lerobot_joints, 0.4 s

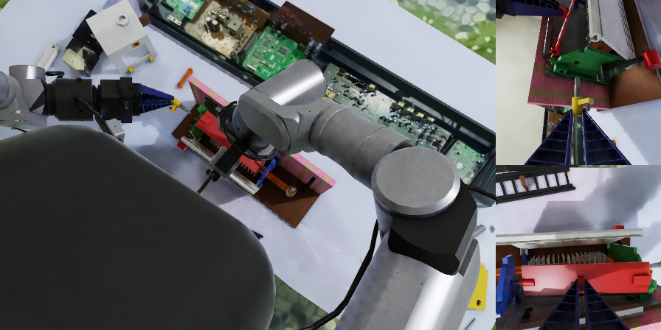R joints -88 -20 101 -74 80 -48 -18, 301 62 136, -22 21 -95, 8 98 20, 8. L joints -30 51 -102 -47 -128 70 -29, 308 240 104, 56 -78 -29, -43 3 -90, 14. Camera 145 -71 989, 15 10 -98, 54 -84 0
{"right_j1.pos": -87.6, "right_j2.pos": -19.9, "right_j3.pos": 100.5, "right_j4.pos": -73.8, "right_j5.pos": 79.8, "right_j6.pos": -48.1, "right_j7.pos": -17.9, "right_grip.pos": 8, "left_j1.pos": -29.7, "left_j2.pos": 51.0, "left_j3.pos": -101.9, "left_j4.pos": -47.4, "left_j5.pos": -127.6, "left_j6.pos": 69.8, "left_j7.pos": -29.4, "left_grip.pos": 13}

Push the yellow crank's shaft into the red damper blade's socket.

{"right_j1.pos": -88.4, "right_j2.pos": -18.3, "right_j3.pos": 101.2, "right_j4.pos": -72.9, "right_j5.pos": 80.2, "right_j6.pos": -49.5, "right_j7.pos": -16.4, "right_grip.pos": 0, "left_j1.pos": -29.7, "left_j2.pos": 51.0, "left_j3.pos": -101.9, "left_j4.pos": -47.4, "left_j5.pos": -127.6, "left_j6.pos": 69.8, "left_j7.pos": -29.4, "left_grip.pos": 0}
